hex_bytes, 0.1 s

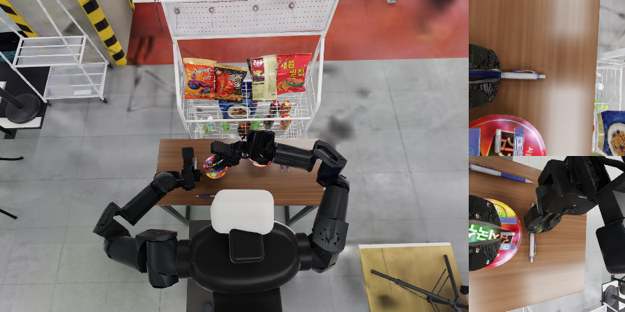R -102 1239 420, -59 81 -1, -3 0 100, 17. L -202 1318 406, -2 92 38, 100 1 5, 8. Camera 1354, -1 94 35, 100 1 0

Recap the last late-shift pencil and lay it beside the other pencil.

800800800800800800D0B7FD7F9809800800800C64
